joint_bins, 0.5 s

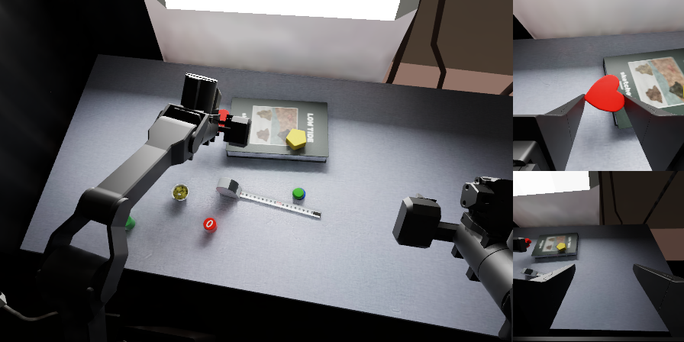R joints 0 70 73 -44 0 0, 354 -249 283, 75 0 -66, 0 -100 -1, 86. L joints -9 126 96 -20 -4 -4, 566 169 84, 65 -4 -76, -6 -100 0, 49. Camera 149 6 745, 42 7 -90, 16 -99 0

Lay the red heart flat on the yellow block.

128 128 128 128 128 128 255 87 157 185 101 136 138 113
